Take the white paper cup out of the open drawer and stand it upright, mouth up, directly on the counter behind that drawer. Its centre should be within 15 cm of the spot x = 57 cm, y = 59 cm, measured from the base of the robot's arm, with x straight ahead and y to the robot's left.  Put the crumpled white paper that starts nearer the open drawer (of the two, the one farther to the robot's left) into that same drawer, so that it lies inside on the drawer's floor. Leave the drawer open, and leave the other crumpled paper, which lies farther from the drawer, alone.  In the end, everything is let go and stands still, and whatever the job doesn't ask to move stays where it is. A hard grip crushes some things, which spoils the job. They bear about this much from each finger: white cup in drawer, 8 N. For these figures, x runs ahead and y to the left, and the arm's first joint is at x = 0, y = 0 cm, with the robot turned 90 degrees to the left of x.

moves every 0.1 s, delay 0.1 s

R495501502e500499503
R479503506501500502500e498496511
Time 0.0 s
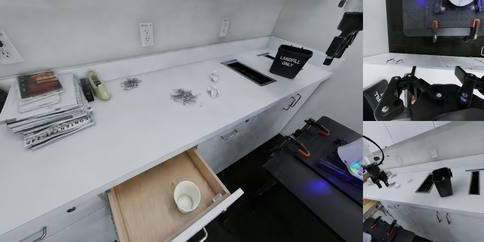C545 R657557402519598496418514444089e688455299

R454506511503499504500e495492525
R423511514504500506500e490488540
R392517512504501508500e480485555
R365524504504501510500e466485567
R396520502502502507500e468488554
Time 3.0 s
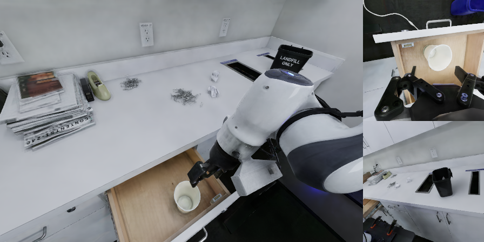C545 R522614300475596489413473458088e618472316

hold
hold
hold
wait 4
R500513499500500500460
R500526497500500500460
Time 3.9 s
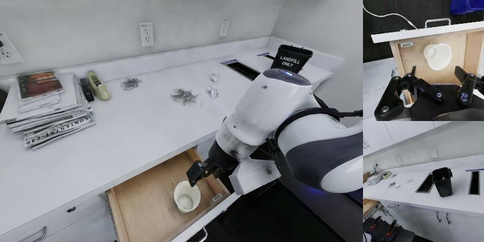C545 R522614300475596489413473460087e617473316

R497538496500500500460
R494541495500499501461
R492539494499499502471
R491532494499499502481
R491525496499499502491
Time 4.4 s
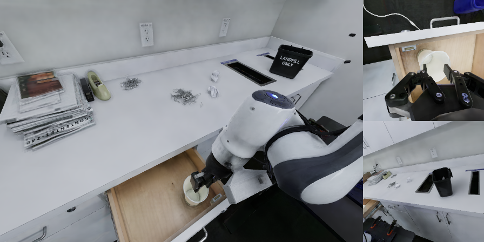C545 R522627299477597489412474460036e611480315

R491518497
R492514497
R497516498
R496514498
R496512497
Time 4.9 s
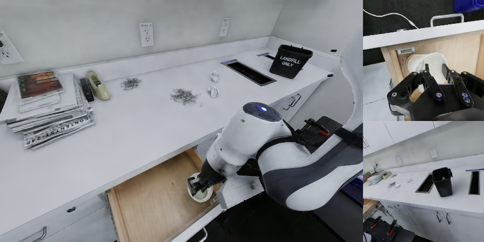C545 R521632299477597489412474461036e607485315

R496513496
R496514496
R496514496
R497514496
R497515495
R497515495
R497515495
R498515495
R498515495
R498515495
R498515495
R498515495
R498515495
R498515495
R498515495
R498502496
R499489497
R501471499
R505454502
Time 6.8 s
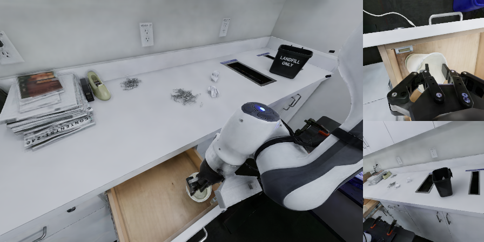C545 R519632299476596489412473461036e607485315

R517452508500496500540
R529458514500494499540
R538469518501493499540
R539478517501492499540
R536485513501493499530
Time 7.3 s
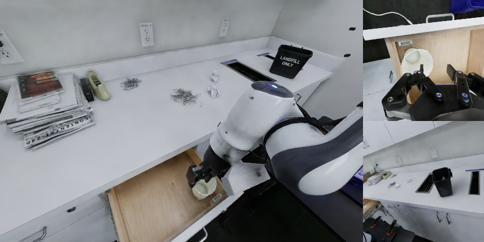C545 R521620303475596488413472459063e613477318

R530487509500493500521
R526488506500494500512
R522489505500494501500
R520489505501495501500
R518489505501495502500
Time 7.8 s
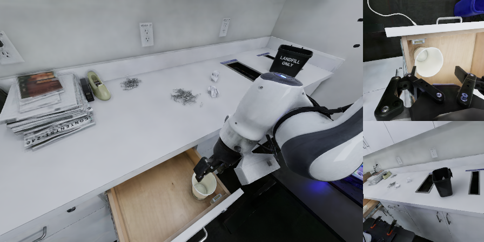C545 R528619306477596487414474456089e616473322

R518489505501495502500
R516489504501495502500
R514490504501496502500
R511490502501496502500
R509491501501497502500
